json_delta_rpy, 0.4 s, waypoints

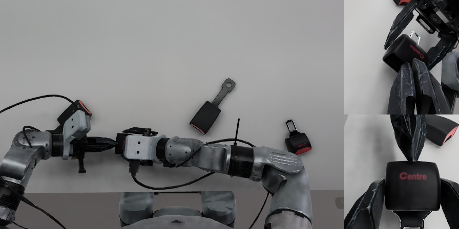R 182 120 47, 11 85 -51, 99 -10 5, 52. L 183 146 67, 2 -90 -44, -80 -28 53, 0. Camera 167 1 721, 13 1 -99, -1 -100 -1

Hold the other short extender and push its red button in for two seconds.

{"right": {"position": {"x": -0.9, "y": 2.0, "z": 2.9}, "rotation": {"roll": 1.1, "pitch": -0.1, "yaw": 0.5}, "grip": 0.14}, "left": {"position": {"x": -4.0, "y": -5.8, "z": 0.0}, "rotation": {"roll": -1.4, "pitch": 0.0, "yaw": -1.0}}}
